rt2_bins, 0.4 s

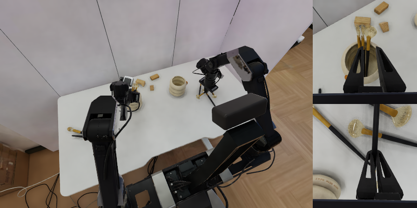R 396 -320 46, 3 -13 -99, -97 -23 0, 7. L 479 119 159, 73 -47 -49, -56 -83 -6, 21. Camera -44 193 802, 51 -21 -83, -37 -93 0

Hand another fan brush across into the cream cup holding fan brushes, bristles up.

0 128 128 128 128 128 128 255 128 128 130 128 128 128 196
